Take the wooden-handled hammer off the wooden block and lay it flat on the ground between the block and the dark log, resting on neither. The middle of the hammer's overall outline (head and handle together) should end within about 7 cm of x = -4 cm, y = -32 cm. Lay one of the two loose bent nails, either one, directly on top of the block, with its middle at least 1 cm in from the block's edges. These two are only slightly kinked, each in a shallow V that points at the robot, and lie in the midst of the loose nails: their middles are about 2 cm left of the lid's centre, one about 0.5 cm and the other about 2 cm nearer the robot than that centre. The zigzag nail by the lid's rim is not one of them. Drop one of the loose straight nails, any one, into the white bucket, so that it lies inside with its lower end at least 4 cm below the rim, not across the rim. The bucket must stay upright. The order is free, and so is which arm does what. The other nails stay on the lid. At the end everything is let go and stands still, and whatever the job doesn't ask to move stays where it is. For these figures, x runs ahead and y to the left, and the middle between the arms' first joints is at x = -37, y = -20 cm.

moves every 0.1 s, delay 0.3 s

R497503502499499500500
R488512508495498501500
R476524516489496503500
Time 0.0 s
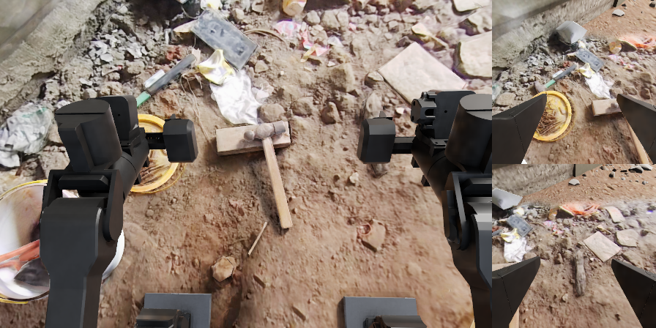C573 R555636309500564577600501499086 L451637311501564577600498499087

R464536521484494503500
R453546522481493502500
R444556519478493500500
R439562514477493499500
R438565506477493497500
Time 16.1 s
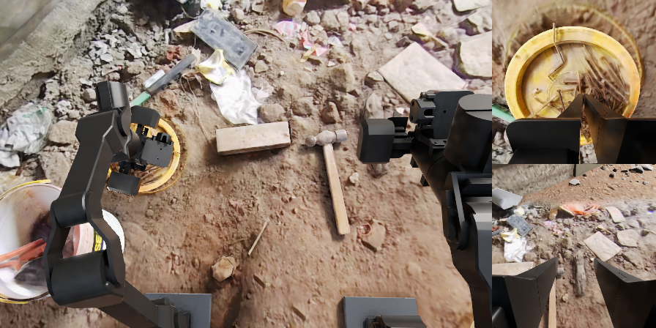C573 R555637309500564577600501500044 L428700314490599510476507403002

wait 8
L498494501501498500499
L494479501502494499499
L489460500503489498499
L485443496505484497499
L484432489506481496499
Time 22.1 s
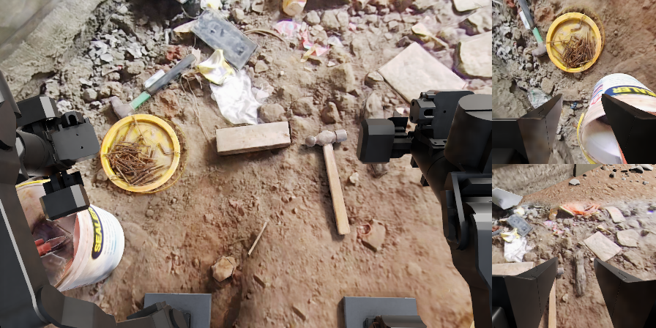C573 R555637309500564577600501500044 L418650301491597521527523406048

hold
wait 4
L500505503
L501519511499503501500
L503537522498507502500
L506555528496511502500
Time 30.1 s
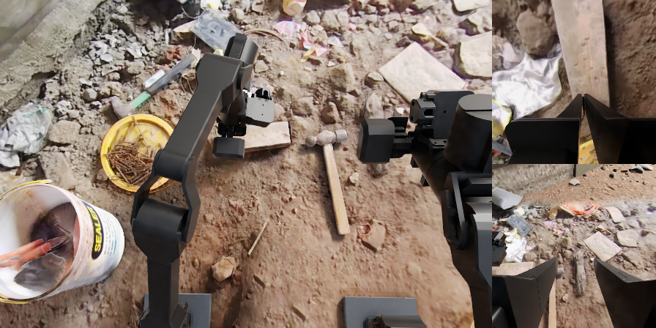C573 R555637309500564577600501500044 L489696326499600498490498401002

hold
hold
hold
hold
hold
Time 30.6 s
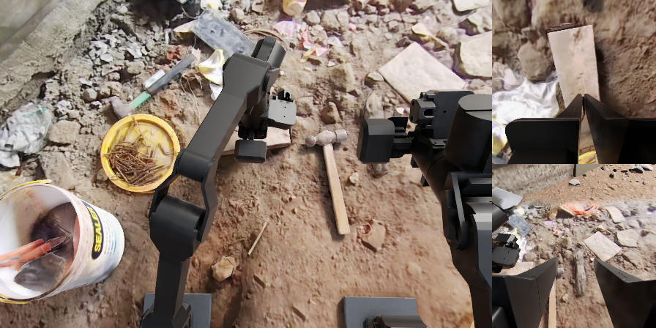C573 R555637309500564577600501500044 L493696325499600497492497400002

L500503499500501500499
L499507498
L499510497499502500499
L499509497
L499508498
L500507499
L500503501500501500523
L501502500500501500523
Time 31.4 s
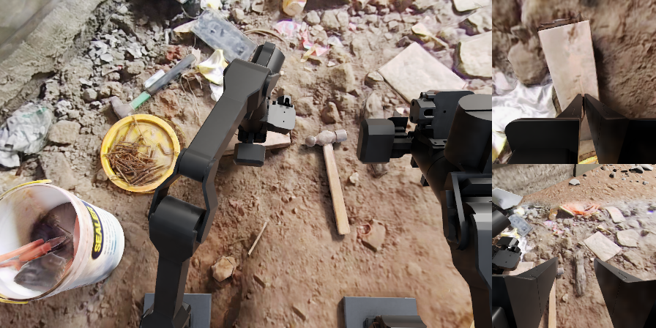C573 R555637309500564577600501500044 L493700324499600496489496401002

L500500500500500500518
hold
hold
hold
hold
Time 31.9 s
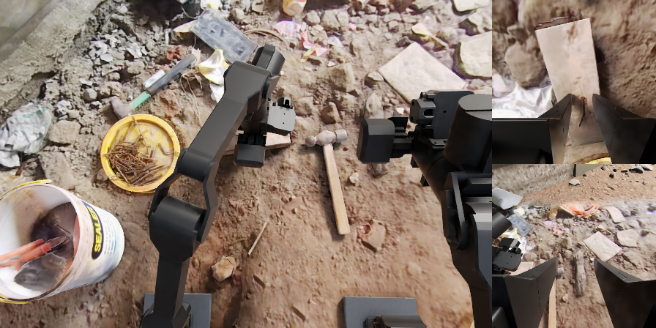C573 R555637309500564577600501500044 L493701324499600496488496401024

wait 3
L501494500501500500509
L500488500500500500509
L500488500500500500505
L500488500500500500517
L500487500500500500518
L500485500500500500508
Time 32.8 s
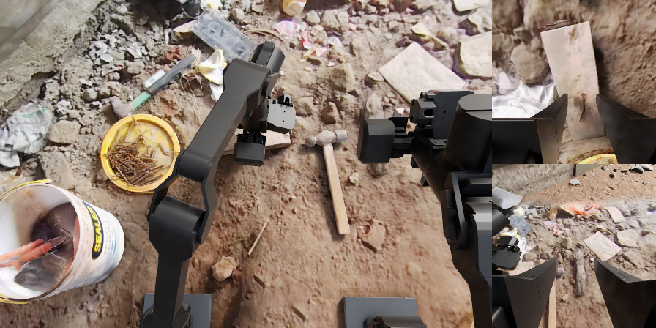C573 R555637309500564577600501500044 L493697324499600497488496401034

L500486499
L500485500
L500485500500500500510
L500486501500500500510
L500489500
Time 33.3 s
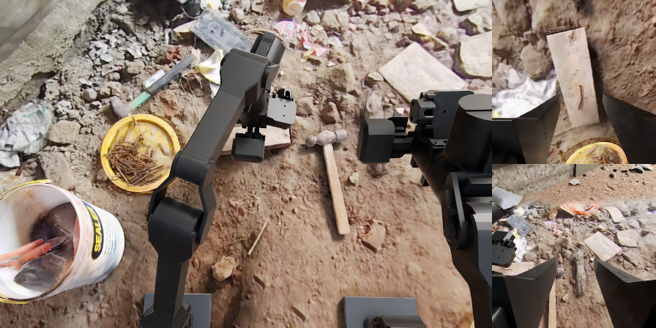C573 R555637309500564577600501500044 L493690324499600497488497401051

L500495500
hold
hold
hold
hold
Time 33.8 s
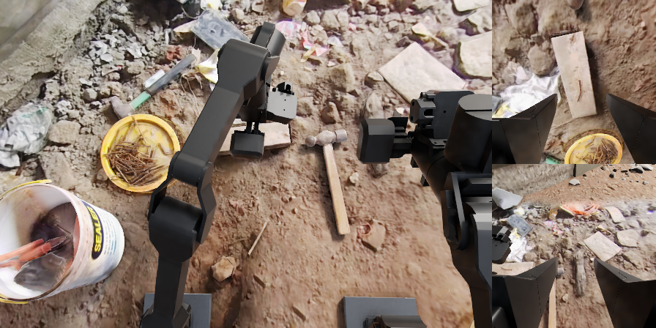C573 R555637309500564577600501500044 L493686324499600497488497401060

hold
hold
hold
hold
hold
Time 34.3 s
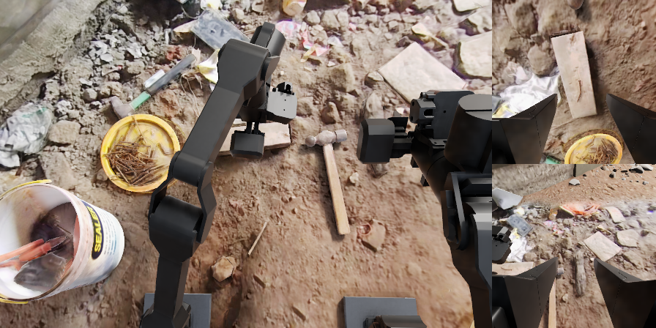C573 R555637309500564577600501500044 L493686324499600497488497401060

hold
hold
hold
hold
hold
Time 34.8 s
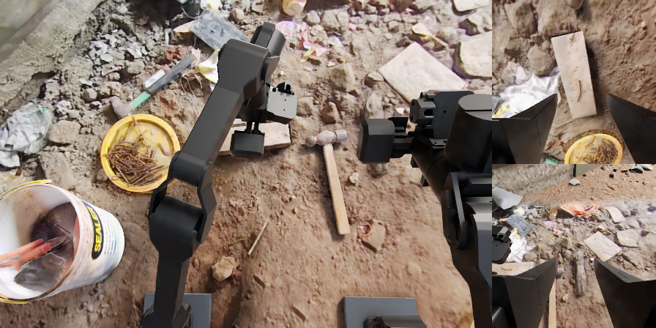C573 R555637309500564577600501500044 L493686324499600497488497401060

done
